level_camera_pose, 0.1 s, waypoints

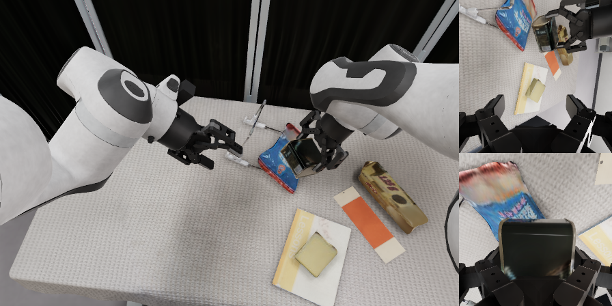R 203 710 443, -37 93 -8, 39 7 -92, 82. L -12 576 350, 70 71 -8, 70 -71 -7, 79. Camera 831, 0 85 53, 100 0 0
R551677361463593492539507408082 L497644338570571492570429493079

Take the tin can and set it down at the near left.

R544671357454589495529510405065 L497644338570571493570429493079
